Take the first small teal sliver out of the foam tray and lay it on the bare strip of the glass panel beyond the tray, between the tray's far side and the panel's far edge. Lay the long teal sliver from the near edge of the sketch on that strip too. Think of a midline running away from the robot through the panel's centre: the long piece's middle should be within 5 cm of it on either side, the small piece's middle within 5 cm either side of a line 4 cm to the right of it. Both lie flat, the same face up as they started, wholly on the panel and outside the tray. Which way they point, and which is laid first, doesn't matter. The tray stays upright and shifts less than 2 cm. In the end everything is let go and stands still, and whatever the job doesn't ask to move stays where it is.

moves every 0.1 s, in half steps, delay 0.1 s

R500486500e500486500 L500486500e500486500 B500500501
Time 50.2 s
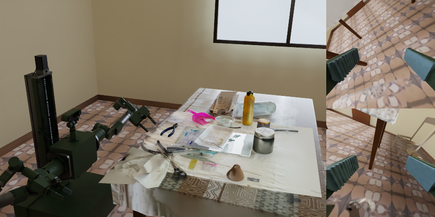C519 R383739606588538470480471406086e272747570 L481739820572564472439538430086e435732912 E500502

R500472500e498470501 L500476500e500474500
R500470500e498466501 L500470500e503468501
R501472497e498464501 L502470499e503464503
R501470497e497462499 L502472499e506462504
R500478500e499472498 L500482500e506472504
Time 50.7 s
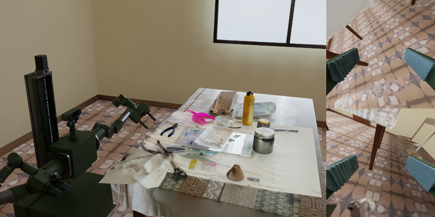C519 R383732606588538471481472406086e272741570 L481731820572563472440538430086e435727912 E500502

R500478500e499472498 L503482501e503474503
R500472500e497466499 L503474501e503466503
R500464500e498460501 L500466500e505460502
R502464499e500460500 L500468500e504462501
R502468499e499462498 L502470499e505462502
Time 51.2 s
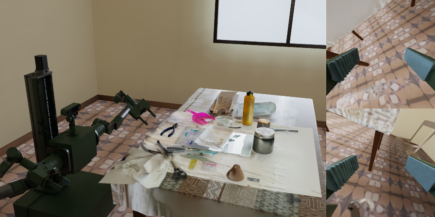C519 R383725607588538471481472406086e272734570 L481724820572563472439538430086e435719912 E500502

R500464500e498460501 L502466499e503460503
R500468500e497462499 L500470500e506460504
R500464500e497458499 L500468500e506458504
R499464498e497460499 L502468499e505460502
R499464498e498460501 L502468499e503460503
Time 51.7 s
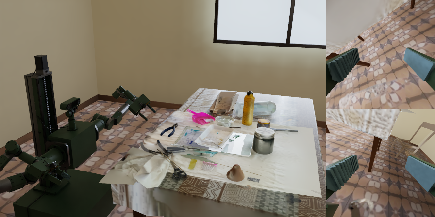C519 R383716607588538470481472406086e272725570 L481716820572563472440538430086e435710912 E500502

R502466499e499460498 L502470499e503462503
R502462499e499456498 L500466500e505460502
R500470500e497460499 L500470500e506462504
R500478500e497472499 L503482501e506472504
R500478500e499472498 L503482501e506474504
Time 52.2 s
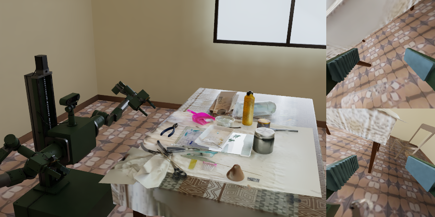C519 R383708606588538471481472406086e272717570 L481707820572563472440538430086e435702912 E500502

R500472500e497466499 L500474500e505466502
R502462499e498458501 L500466500e503458503
R502468499e499460498 L502470499e506460504
R500464500e499460498 L502468499e506458504
R499464498e497460499 L500468500e505460502
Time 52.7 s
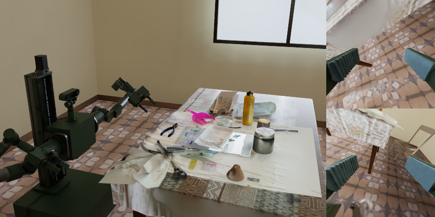C519 R383700607588538470481471406086e272708570 L481699820572563472440538430086e435694912 E500502

R499464498e498462501 L502466499e505460502
R500468500e497460499 L502470499e505462502
R502464499e497458499 L500468500e503460503
R502466499e497460499 L501470502e506460504
R500478500e497472499 L503480501e506472504
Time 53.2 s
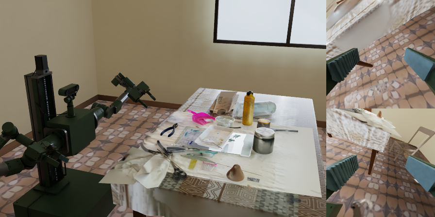C519 R383692607588538471481472406086e272701570 L481691820572563472440538430086e435687912 E500502

R500478500e499474498 L502482499e505472502
R500472500e499468498 L502476499e505466502
R500464500e497460499 L502466499e505460502
R501464497e498462501 L500466500e503460503
R501470497e497462499 L500470500e503462503
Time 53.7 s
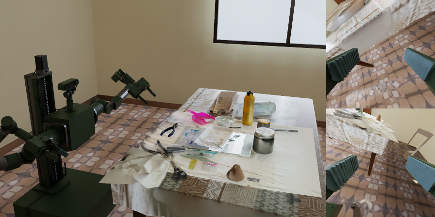C519 R383685607588538471481472406086e272693570 L481684820572563472440538430086e435679912 E500502

R500464500e497460499 L502468499e503460503
R500468500e497460499 L502470499e506462504
R500478500e497472499 L501480502e506474504
R500478500e499472498 L501482502e505474502
R502472499e499466498 L502476499e505466502
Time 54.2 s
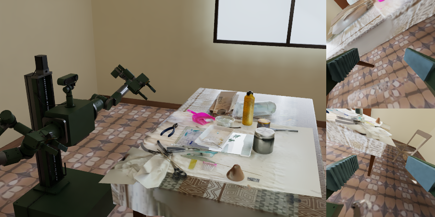C519 R383677606588538470481471406086e272686570 L481677820572563472440538430086e435671912 E500502

R502462499e498460501 L502468499e503460503
R499464498e498460501 L500466500e503460501
R499470498e497464499 L500468500e505462502
R500464500e497460499 L502468499e505460502
R500468500e497460499 L502470499e506462504
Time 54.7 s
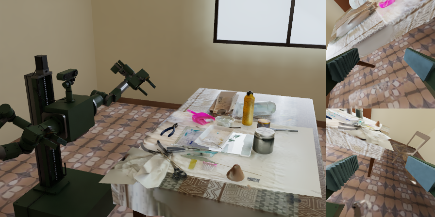C519 R383669607588538471481472406086e272678570 L481668820572563472440538430086e435663912 E500502

R500464500e499456498 L502468499e506458504
R502464499e499458498 L502468499e503460503
R502464499e498460501 L501468502e503462503
R500468500e497462499 L501468502e503462503
R500462500e497458499 L502468499e505458502
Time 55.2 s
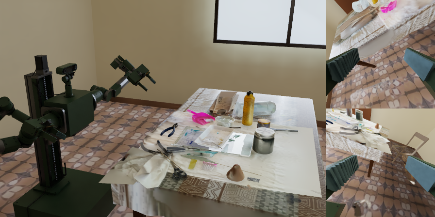C519 R383661607588538471481472406086e272669570 L481660820572563472440538430086e435655912 E500502

R499464498e498460501 L502468499e505460502
R499470498e497462499 L500470500e505462502
R500464500e499458498 L500466500e505458502
R502462499e499458498 L502468499e505460502
R502468499e497460499 L502470499e506462504
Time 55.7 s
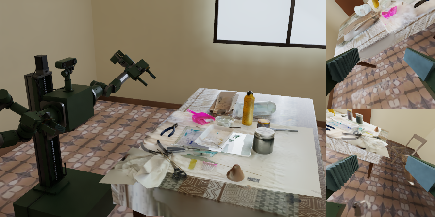C519 R383651607588538471481472406086e272660570 L481651820572563472440538430086e435646912 E500502

R500464500e497458499 L502468499e506458504
R500464500e497460499 L501468502e503460503
R502468499e499462498 L501468502e506462504
R500478500e497472499 L502480499e506470504
R500478500e497474499 L502482499e505472502
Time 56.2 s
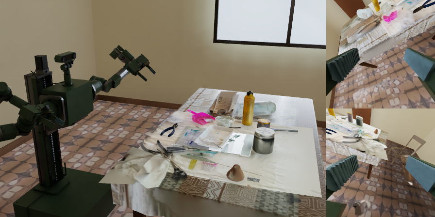C519 R383643607588538471481472406086e272652570 L481642820572563472440538430086e435638912 E500502

R499472498e497468499 L500474500e505466502
R500476500e497472499 L500480500e503472503
R502496499e499486498 L502496499e505488502
Re499492498 Le506492504
Re497492499 Le506492504
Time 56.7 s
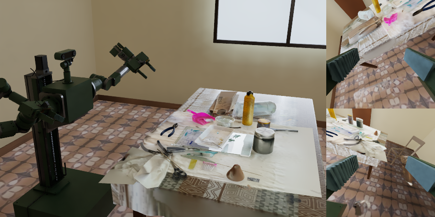C519 R383639607588538471481472406086e272648570 L481638820572563472440538430086e435634912 E500503

Re497492499 Le506494504
Re497492499 Le506494504
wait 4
E500688
E500688
E500643
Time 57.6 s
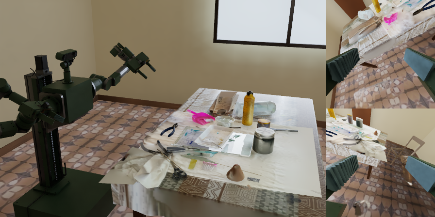C519 R383639607588538470481472406086e272648571 L481639820572563472440538430086e435634912 E500514

E500573
E500518
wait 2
B505502500
B509504500
B514505500
